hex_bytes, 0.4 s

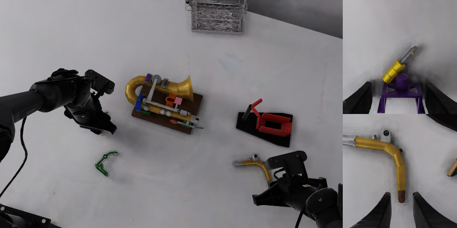R 248 857 138, -12 93 36, 97 4 24, 21. L -205 884 301, -1 100 -1, 85 0 -53, 55. Camera 899, 0 94 34, 100 0 0

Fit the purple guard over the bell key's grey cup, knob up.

800800800800800800C907FE8047FD8008058076E5
